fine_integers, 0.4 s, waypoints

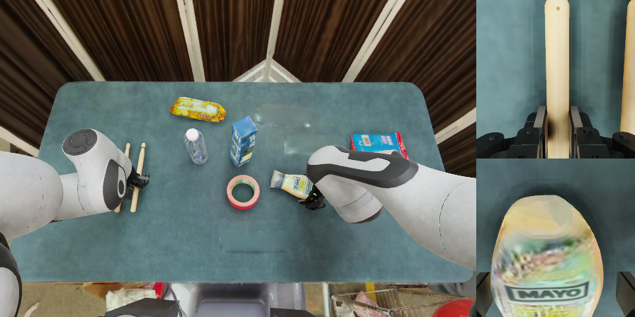R 459 -236 30, 8 39 -92, -98 20 0, 85. L 432 300 23, 0 0 -100, -6 100 0, 14. Camera 220 -35 847, 37 2 -93, 7 -100 1
45862,-23643,3035,-17691,21669,3713,8459,43228,30030,2321,883,-31375,48,1436

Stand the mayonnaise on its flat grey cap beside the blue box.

46609,-23583,2330,-17740,21555,3841,4463,43215,30237,2325,1000,-31370,68,3823
